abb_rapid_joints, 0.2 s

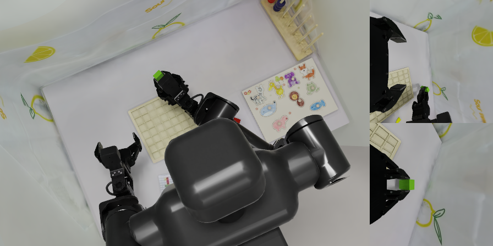R joints 17 -2 31 -101 2 33 -12, 381 7 79, 75 25 -62, 34 -94 4, 30. L joints 60 11 3 -142 7 28 -3, 252 217 183, 79 -15 -59, -17 -99 2, 107. Camera 151 21 1453, 4 -2 -100, -42 -91 0
T_ROB_R: MoveAbsJ [17.2,-1.6,30.9,-101.0,1.8,33.0,-12.4], vmax, fine, tool0;
T_ROB_R: g_MoveTo 29.9;
T_ROB_L: MoveAbsJ [60.2,11.0,2.7,-141.9,7.2,28.0,-2.6], vmax, fine, tool0;
T_ROB_L: g_MoveTo 107.4;

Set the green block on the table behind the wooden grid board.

T_ROB_R: MoveAbsJ [12.9,-0.5,40.8,-85.8,-8.1,13.0,-32.3], vmax, fine, tool0;
T_ROB_R: g_MoveTo 18.3;
